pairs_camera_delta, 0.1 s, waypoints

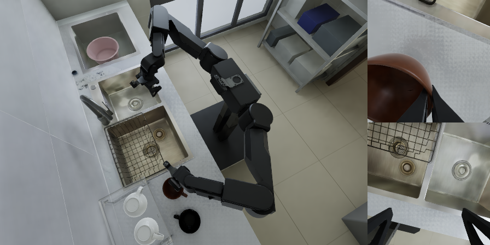R -197 -184 1005, -19 53 82, -66 -69 30, 98. L -20 298 923, -5 44 90, 69 -64 35, 5. Base. Camera 1221, 0 -39 -92

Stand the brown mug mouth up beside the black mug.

R: position x=+0 y=+0 z=+0 grip=+1 | L: position x=-2 y=+5 z=+7 rotation rx=-0.5 ry=-0.4 rz=+0.2 grip=-5 | base forward=+0 left=+0 turn_left=+0.0
